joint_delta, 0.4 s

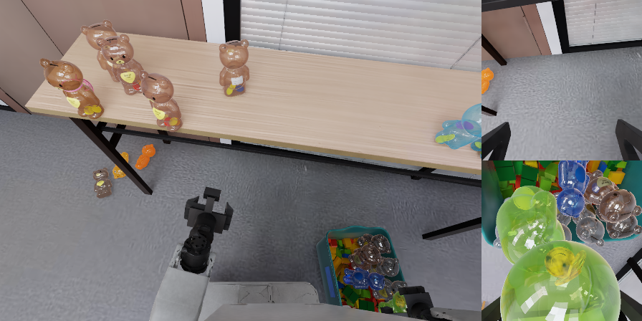R joints -12 -78 94 105 9 -44 2, 116 -486 440, 21 -28 -94, 97 14 17, 79. L joints -32 7 -11 -118 -6 34 -3, 398 144 606, 79 -8 -60, -20 -97 -13, 89. Torso joints -453. Base. Camera 159 58 1321, 48 0 -88, 0 -100 0

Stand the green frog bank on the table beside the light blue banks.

R443401494651649490651489 L500500500500500500500499 B500500500
